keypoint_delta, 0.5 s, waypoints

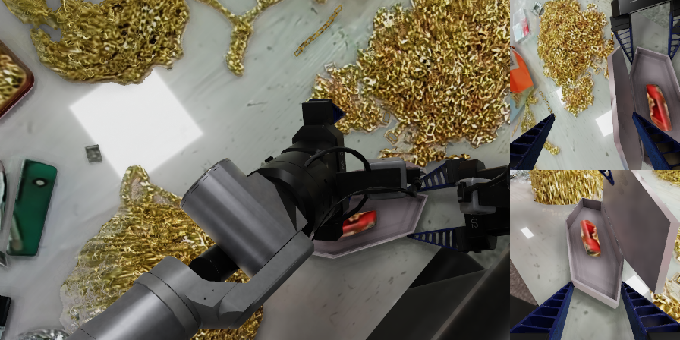R 221 962 159, -85 52 -6, -7 0 100, 61. L 115 855 216, 47 77 44, 11 44 -89, 103. Camera 973, 0 97 22, 100 0 0

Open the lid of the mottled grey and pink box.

R500500500497500541503500460 L502493488488504494510508488
